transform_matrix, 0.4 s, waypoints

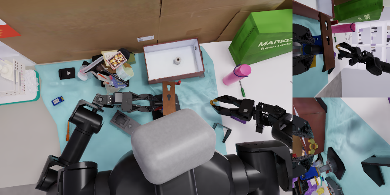R 232 -296 121, 38 74 -56, -74 61 30, 38. L 258 -15 162, -12 -96 -26, -99 13 -1, 22. Camera 139 44 1116, 16 -2 -99, -12 -99 0
right matrix: -0.559 -0.735 0.383 0.232 -0.295 0.608 0.737 -0.296 -0.775 0.300 -0.557 0.121; gripper: 0.038
left matrix: -0.042 -0.991 -0.123 0.258 -0.257 0.130 -0.958 -0.015 0.966 -0.009 -0.260 0.162; gripper: 0.022

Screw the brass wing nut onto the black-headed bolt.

right matrix: -0.224 -0.934 0.277 0.237 -0.151 0.314 0.937 -0.208 -0.963 0.168 -0.211 0.146; gripper: 0.000
left matrix: -0.042 -0.992 -0.122 0.258 -0.258 0.129 -0.958 -0.015 0.965 -0.009 -0.261 0.162; gripper: 0.000
